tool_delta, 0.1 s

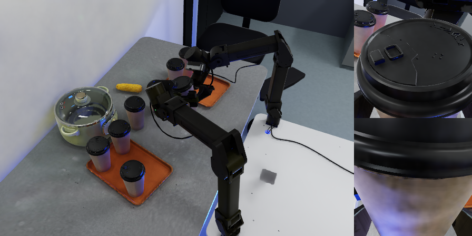R 38 866 932, -44 36 -82, -79 28 54, 71. L 25 829 930, 38 36 85, 91 -28 -29, 78. Camera 1111, 0 72 70, 100 0 0

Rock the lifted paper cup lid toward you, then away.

R503505499490503477460 L500503499508503523459
